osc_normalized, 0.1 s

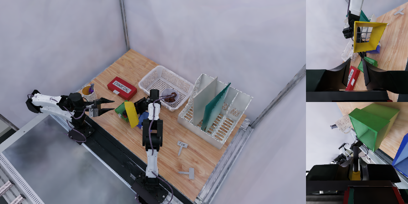R 252 81 154, -28 82 -50, -31 -57 -76, 17. L 163 122 256, 64 -77 -5, -57 -43 -70, 35. Camera -169 -454 1235, 43 35 -84, 63 -78 0

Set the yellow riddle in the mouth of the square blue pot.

[0.000, 0.000, 0.000, 0.000, 0.000, 0.000, 1.00, -0.004, -0.007, 0.005, -0.004, -0.015, -0.012, 0.18]
